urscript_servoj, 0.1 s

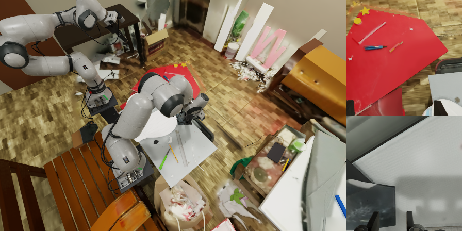R joints 5 38 4 -119 12 140 21, 486 -232 51, -29 13 -95, -41 -91 0, 35. L joints 8 -63 4 -163 -3 128 11, 352 390 493, 49 -2 -87, 0 -100 2, 89. Camera 103 -657 1131, 27 42 -86, 85 -53 0
servoj([0.0818, 0.6677, 0.0647, -2.0687, 0.2028, 2.4508, 0.3704]) # right
rq_move(155) # right
servoj([0.1328, -1.1007, 0.0766, -2.8462, -0.0526, 2.2413, 0.1962]) # left
rq_move(0) # left

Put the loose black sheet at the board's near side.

servoj([0.0781, 0.6726, 0.0684, -2.0694, 0.2044, 2.4562, 0.3689]) # right
